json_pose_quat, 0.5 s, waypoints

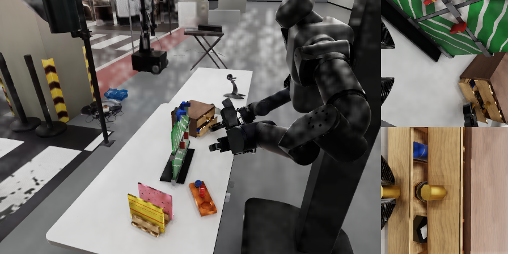R 383 -288 27, 76 -30 -57, -36 -93 1, 16. L 307 127 178, 42 -64 -64, -84 -54 -1, 35. Camera 221 1039 797, 19 -85 -50, -98 -21 0
{"right": {"position": [0.383, -0.288, 0.027], "rotation": [0.088, 0.872, -0.163, 0.454], "gripper": 0.016}, "left": {"position": [0.307, 0.127, 0.178], "rotation": [0.201, 0.795, -0.434, 0.374], "gripper": 0.035}}

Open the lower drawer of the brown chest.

{"right": {"position": [0.331, -0.269, 0.027], "rotation": [0.086, 0.872, -0.162, 0.454], "gripper": 0.000}, "left": {"gripper": 0.036}}
